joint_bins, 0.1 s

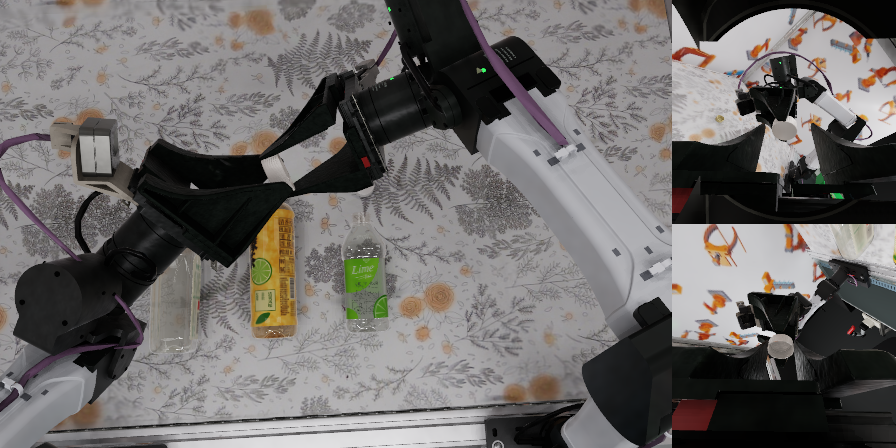R joints 24 114 99 -46 -72 83, 318 19 273, -24 93 -29, -73 -37 -57, 39. L joints -29 82 32 69 21 -62, 311 33 286, 60 -75 29, -58 -16 80, 75. Camera 166 -17 777, 18 -2 -98, -7 -100 1

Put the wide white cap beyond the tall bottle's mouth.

128 128 128 128 128 128 0 128 128 128 127 128 128 194
